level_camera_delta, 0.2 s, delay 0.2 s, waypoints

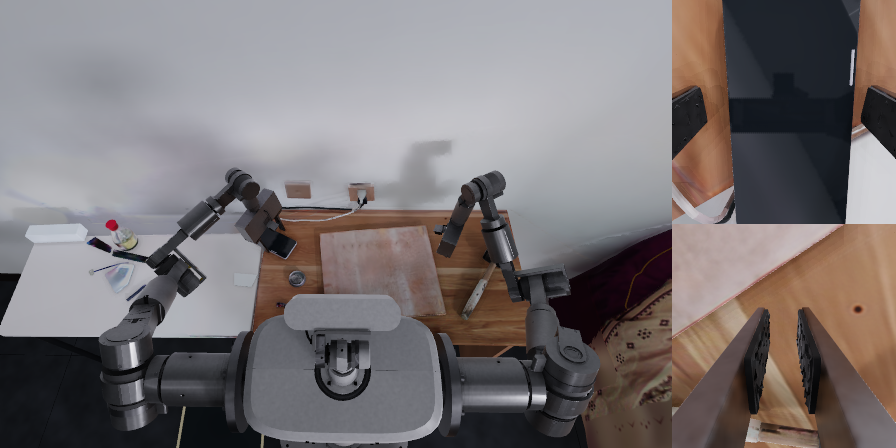R 342 1175 605, 1 100 0, 45 -1 89, 15. L -244 1225 673, 22 97 -12, -49 0 -87, 93. Camera 1251, -2 86 51, 100 2 0

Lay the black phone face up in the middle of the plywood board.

R497500500500500500498 L500503500500501500501
